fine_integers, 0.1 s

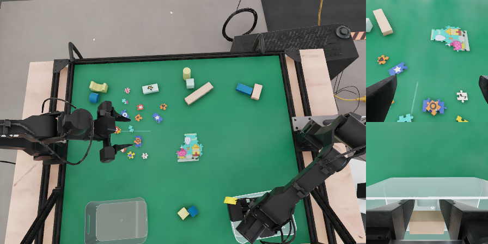R -222 -232 29, 0 0 -100, 11 -99 0, 40. L 26 168 133, 7 -81 -58, -100 -9 0, 80. Camera -204 -12 971, 29 0 -96, -5 -100 -1
-22219,-23242,2928,31341,1727,22,3956,2606,16800,13306,17367,-15877,8885,7980

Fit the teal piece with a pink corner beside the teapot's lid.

-22304,-23256,3022,31342,1727,20,3976,2605,16813,13279,17361,-15869,8894,7980
